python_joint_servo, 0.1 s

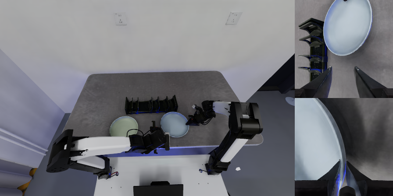R joints -6 102 54 -46 -39 -9, 275 -224 25, -1 62 -78, 0 -78 -62, 5. L joints -76 77 46 -18 -32 35, 169 -6 146, 63 -42 -65, -73 -2 -69, 32. Camera -114 59 799, 64 -1 -77, -3 -100 -2
right.servo_j([-0.098, 1.783, 0.941, -0.796, -0.681, -0.155])
right.gripper.move(0.005)
left.servo_j([-1.332, 1.338, 0.803, -0.322, -0.559, 0.614])
left.gripper.move(0.032)

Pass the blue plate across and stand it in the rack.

right.servo_j([-0.035, 1.644, 0.985, -0.918, -0.654, -0.060])
right.gripper.move(0.000)
